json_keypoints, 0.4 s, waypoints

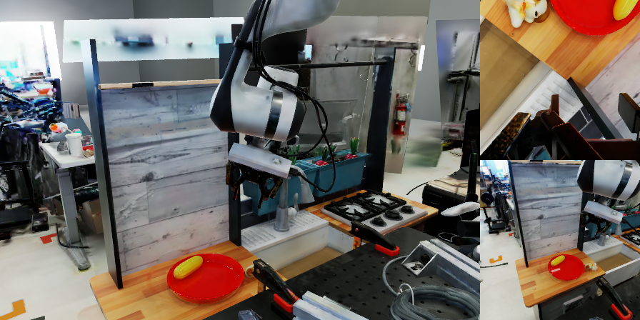R 609 -8 165, 27 8 -96, 67 70 25, 62. Camera -82 456 517, 81 -52 -28, -54 -84 0
{"arm": {"points": [576.3, -17.6, 280.1, 581.7, -36.9, 154.9, 636.6, 20.7, 175.3]}}

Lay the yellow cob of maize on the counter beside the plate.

{"arm": {"points": [576.6, 133.1, 213.6, 568.3, 130.0, 87.1, 642.1, 159.3, 108.2]}}
